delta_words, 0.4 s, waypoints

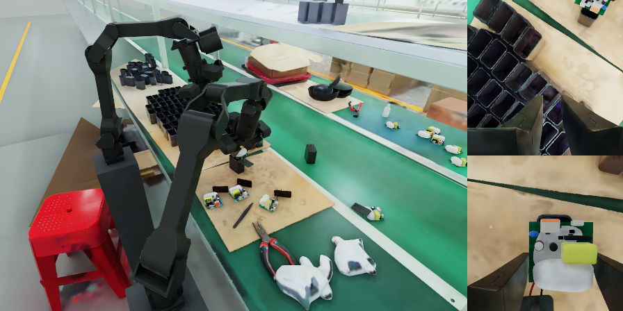R 15 487 749, -19 95 24, 78 0 63, 43. L -89 356 865, 29 96 1, -42 14 -90, 14. Camera 568, -1 56 83, 100 1 0

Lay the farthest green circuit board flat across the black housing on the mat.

R left 6 down 4 away 1 tipaway 0 close 43 L right 0 tipaway 0 open 1
